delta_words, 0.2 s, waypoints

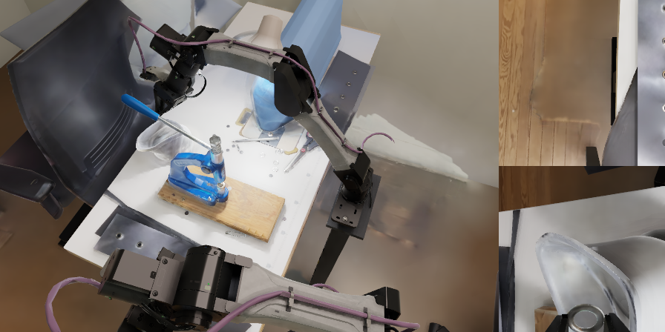R -240 796 712, -54 81 -20, 39 46 80, 16. L -163 654 169, -45 87 18, 37 0 93, 90. Camera 977, 0 83 55, 100 0 0

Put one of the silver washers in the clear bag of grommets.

R left 12 down 24 near 13 tipnear 3 ccw 1 tipright 2 close 4
